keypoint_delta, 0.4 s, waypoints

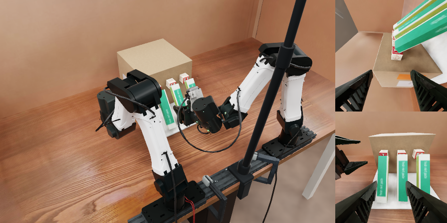R 54 713 862, -53 22 82, 84 4 54, 60. L -104 693 905, 58 2 81, 2 100 -4, 68. Camera 844, 0 65 76, 100 1 0

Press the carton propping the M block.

R505508501502505500502500500 L498486498497502503502493497
